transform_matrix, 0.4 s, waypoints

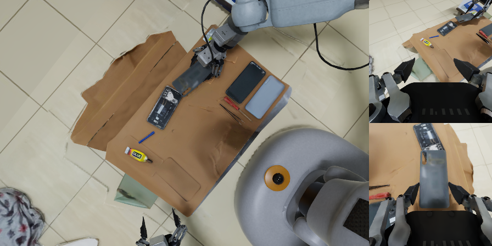R 567 -162 43, 16 55 -82, 96 -28 0, 72. L 417 306 162, 57 -45 -68, -61 -79 0, 92. Camera 476 66 966, 3 -5 -100, -83 -55 0
right matrix: 0.229 0.959 0.164 0.567 0.785 -0.282 0.552 -0.162 0.576 0.003 -0.817 0.043; gripper: 0.072
left matrix: 0.542 -0.613 0.574 0.417 -0.418 -0.790 -0.449 0.306 0.729 0.004 -0.684 0.162; gripper: 0.092

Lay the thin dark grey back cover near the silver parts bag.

right matrix: 0.150 0.983 0.102 0.586 0.804 -0.182 0.566 -0.202 0.576 -0.003 -0.818 0.035; gripper: 0.059
left matrix: 0.541 -0.613 0.576 0.416 -0.415 -0.790 -0.451 0.306 0.731 0.005 -0.682 0.161
